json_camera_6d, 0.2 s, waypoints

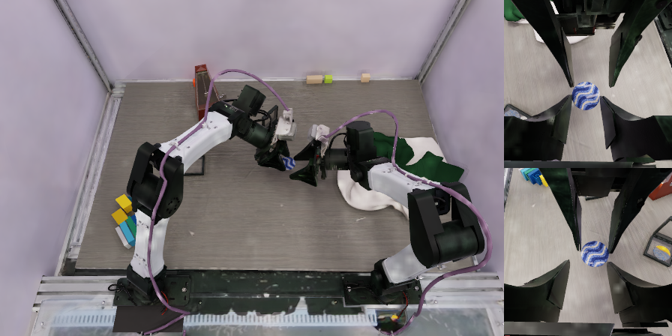R 123 -6 949, -93 -2 36, 21 -84 50, 58. L 93 -24 951, 84 44 31, -25 83 -50, 42. Camera 951, -3 -50 -87
{"right": {"position": [0.123, -0.006, 0.949], "rotation": [-0.288, -0.546, -0.786, 0.210, -0.837, 0.505], "gripper": 0.058}, "left": {"position": [0.093, -0.024, 0.951], "rotation": [0.473, -0.342, -0.812, -0.254, 0.830, -0.497], "gripper": 0.042}}

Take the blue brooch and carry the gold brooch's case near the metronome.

{"right": {"position": [0.115, -0.016, 0.953], "rotation": [-0.291, -0.541, -0.789, 0.244, -0.840, 0.485], "gripper": 0.058}, "left": {"position": [0.092, -0.026, 0.950], "rotation": [0.474, -0.340, -0.812, -0.249, 0.833, -0.494], "gripper": 0.038}}
